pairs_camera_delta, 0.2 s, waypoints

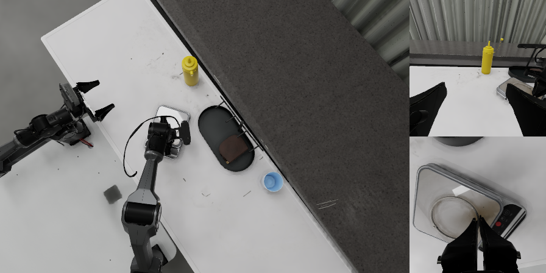R -143 2 1060, 1 6 100, 14 99 -6, 4. L -367 -151 961, 82 -51 27, 56 82 -15, 100. Camera 1096, 0 -17 -98

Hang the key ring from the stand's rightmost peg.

R: position x=+8 y=-3 z=-33 rotation rx=+10.7 ry=+1.5 rz=-1.4 grip=-4
